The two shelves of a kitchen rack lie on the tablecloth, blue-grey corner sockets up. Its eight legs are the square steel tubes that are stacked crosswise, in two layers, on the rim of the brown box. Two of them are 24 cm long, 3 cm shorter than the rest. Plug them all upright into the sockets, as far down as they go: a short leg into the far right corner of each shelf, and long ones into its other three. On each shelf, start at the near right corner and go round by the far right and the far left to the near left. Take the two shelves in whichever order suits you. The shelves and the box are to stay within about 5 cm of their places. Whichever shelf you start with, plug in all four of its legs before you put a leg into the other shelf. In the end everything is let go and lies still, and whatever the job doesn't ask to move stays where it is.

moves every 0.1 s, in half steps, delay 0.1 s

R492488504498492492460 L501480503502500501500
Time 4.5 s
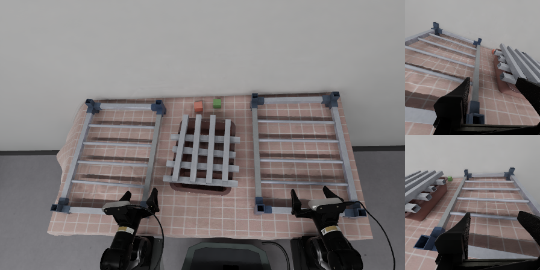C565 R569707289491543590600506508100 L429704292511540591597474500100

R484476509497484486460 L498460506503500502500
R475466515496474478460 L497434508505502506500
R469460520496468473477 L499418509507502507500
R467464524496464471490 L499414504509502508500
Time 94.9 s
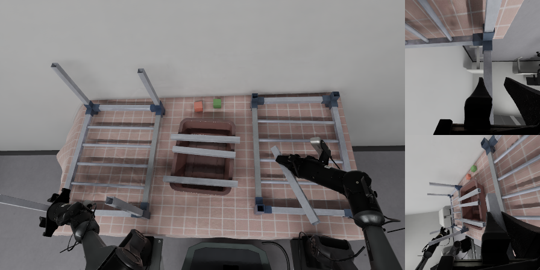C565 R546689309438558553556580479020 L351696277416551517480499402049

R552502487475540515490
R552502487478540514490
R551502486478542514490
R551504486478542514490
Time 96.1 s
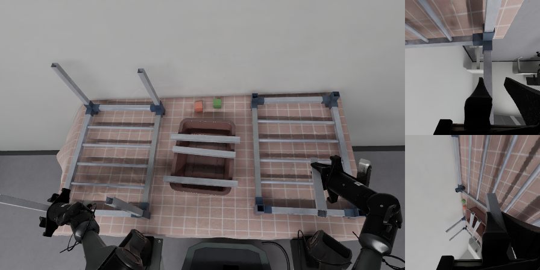C565 R571689302467567567501571429020 L351696277416551517480499402049

R553494485485544512490
R554496484485544512490
R554496481485544512490
R555496479485544512490
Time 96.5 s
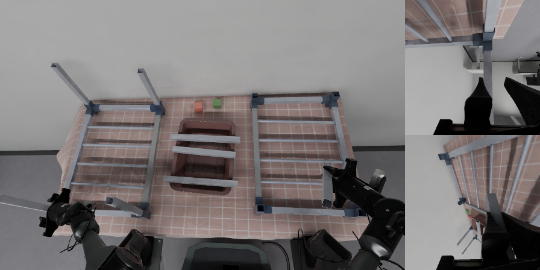C565 R580689299479571567478563426020 L351696277416551517480499402049

R553496478487544513490
R553496478487544513490
R553496475488546511490
R553496475488546511490
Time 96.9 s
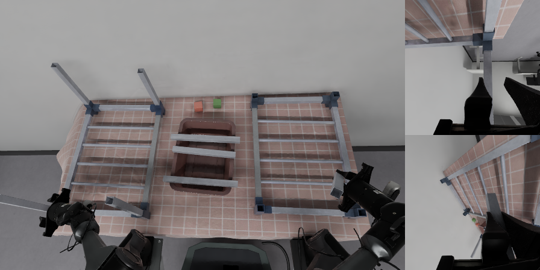C565 R588689294490576565456555429020 L351696277416551517480499402049

R552496473488546511490
R553496471489546512490
R553496468490546510490
R553496468490546510490
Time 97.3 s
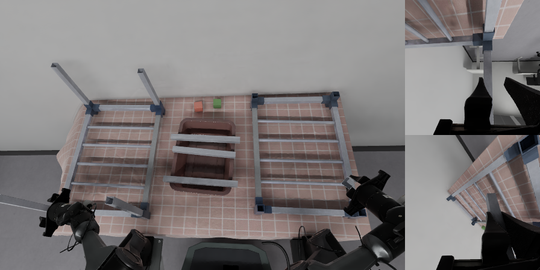C565 R595689289502579561435547440020 L351696277416551517480499402049

R551496467490546510490
R552496465490546510490
R552498463491546513490
R553500461491546513490
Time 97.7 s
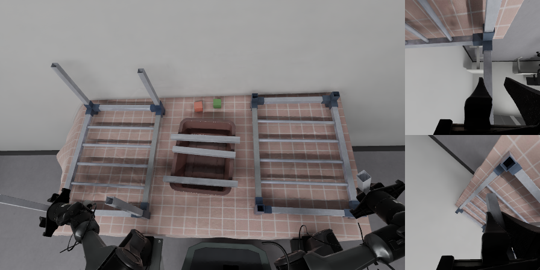C565 R603688284512582555420541457020 L351696277416551517480499402049

R552502458491546513490
R552502455492548512490
R550502454494548513490
R548504455494548513490
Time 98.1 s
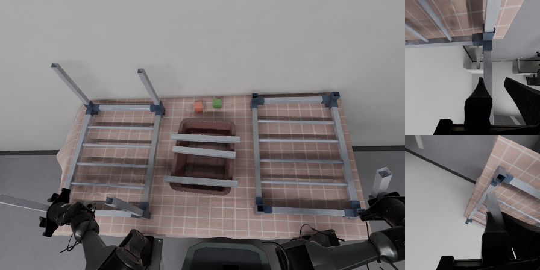C565 R609688277520586548409534478020 L351696277416551517480499402049

R535518459494544515490
R526528465494538515490
R518526476497528512490
R512530489497516508490
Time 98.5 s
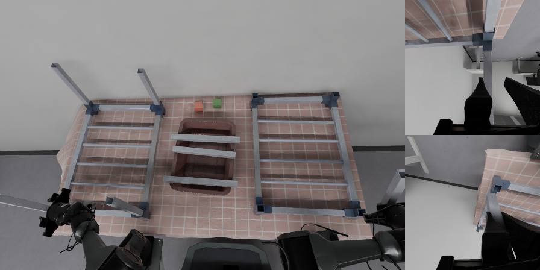C565 R613690270523589540403526498020 L351696277416551517480499402049

R511528498498508503490
R509528501
R508526503
R509520504
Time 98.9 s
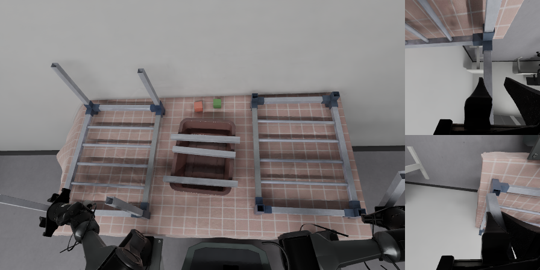C565 R613694269523589538403523503020 L351696277416551517480499402049

R508518506
R507518504
R507520504
R508516503
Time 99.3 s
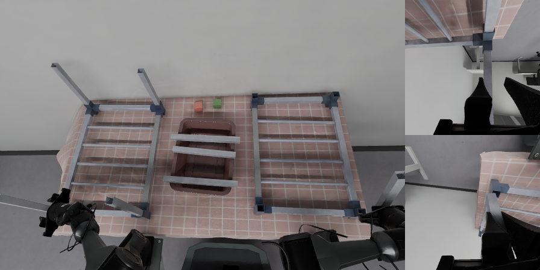C565 R613697270522590538403523503020 L351696277416551517480499402049

R509508501
R511504502
R511502502
R509502501
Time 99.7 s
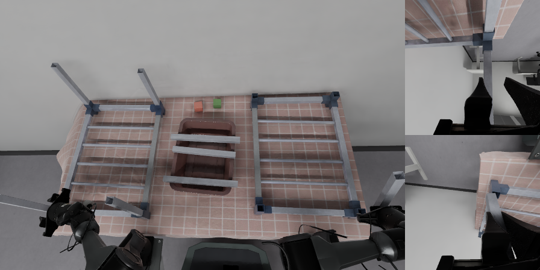C565 R612698270522590538403523503020 L351696277416551517480499402049

R509502501
R509502501
R504502501
R503504499
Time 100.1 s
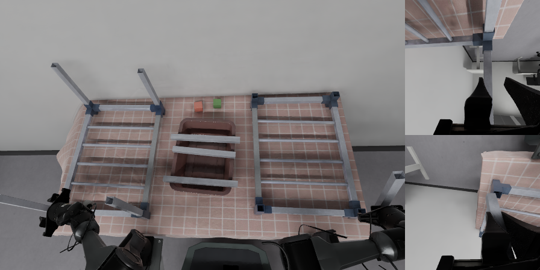C565 R613698270524589538403524504020 L351696277416551517480499402049

hold
hold
hold
hold
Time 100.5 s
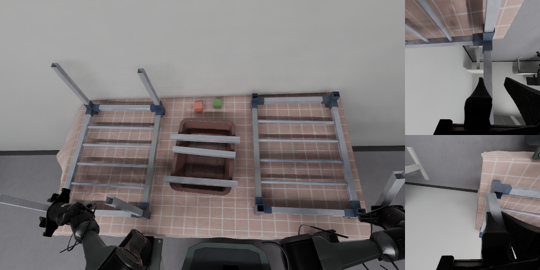C565 R614698270523589538403524504020 L351696277416551517480499402049

hold
R494508501
R491514503503502499490
R485518504
R485518504
R487514508
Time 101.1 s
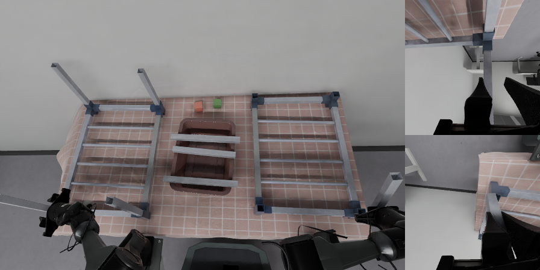C565 R612702270521590538402522504020 L351696277416551517480499402049

R492510512
R490508510
R489510509
R483512508
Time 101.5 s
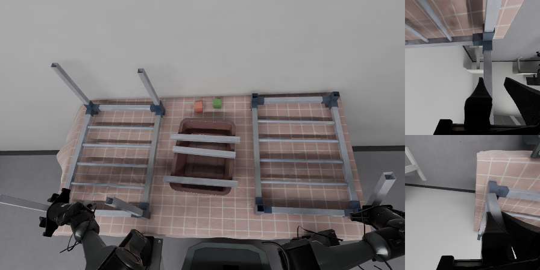C565 R610704272523590538403523504020 L351696277416551517480499402049

R479510505
R475510505502500501490
R471510507
R469510506
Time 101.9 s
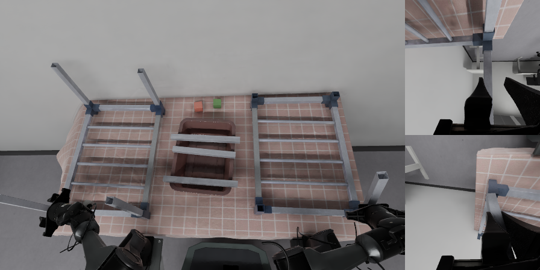C565 R609704273525588539403526505020 L351696277416551517480499402049

R469510506
R476508508
R480506511501500506490
R484504513502500508490
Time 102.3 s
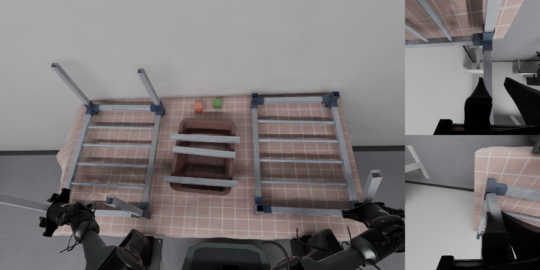C565 R607705274527588539404527505020 L351696277416551517480499402049

R486502517502500508490
R487504513505500511490
R487504508507500512490
R489504505508500513490
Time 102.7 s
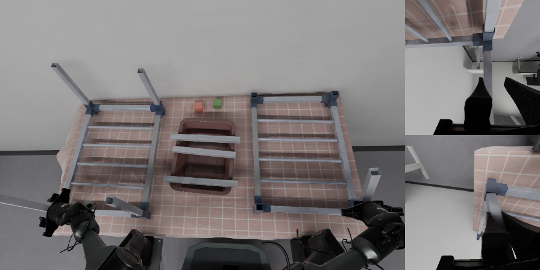C565 R607705275526588538404527505020 L351696277416551517480499402049

R489504505511500512490
R488504507509498511490
R488504507506498509490
R487504508504498508490
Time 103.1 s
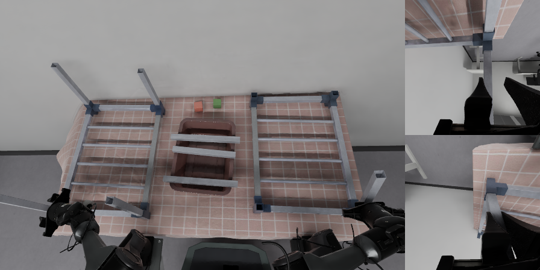C565 R607705275524588541403524506020 L351696277416551517480499402049

R486504507504500508490
R486502507504500508490
R488502507503500507490
R488504504503498507490
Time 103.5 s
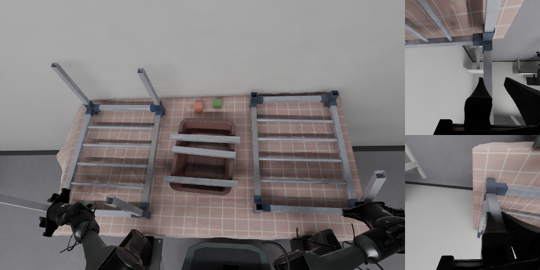C565 R607705275524588542403523506020 L351696277416551517480499402049

R489504502
R492504502
R493504500
R494502498
